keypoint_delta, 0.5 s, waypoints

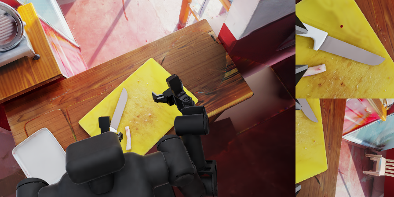R 63 1134 461, -49 56 67, 81 0 58, 107. L -164 1264 256, 5 88 47, 100 -9 5, 53. Camera 1370, 0 94 33, 100 0 0

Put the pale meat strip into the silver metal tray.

L566537507495507483513507484
